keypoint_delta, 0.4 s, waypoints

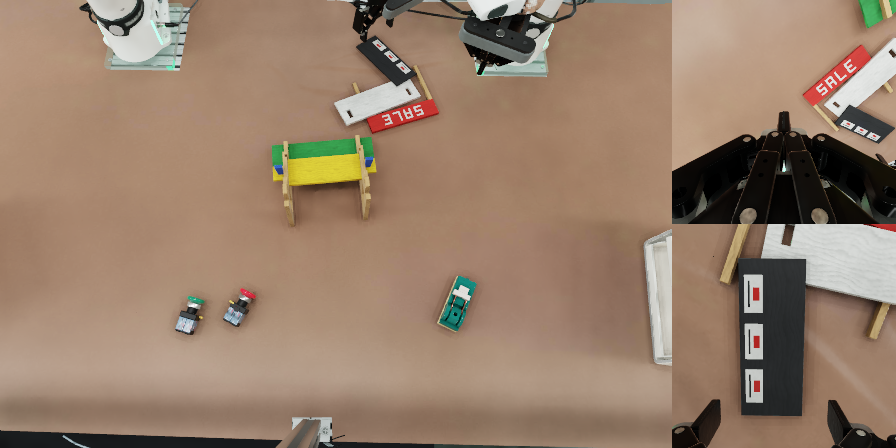R 105 964 890, -3 100 -8, -79 -7 -61, 89. L 291 741 597, 0 100 -1, -91 0 42, 0. Camera 1033, 0 94 34, 100 0 0

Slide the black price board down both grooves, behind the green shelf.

R501542498502499502502501502 L500500500500500500500500500
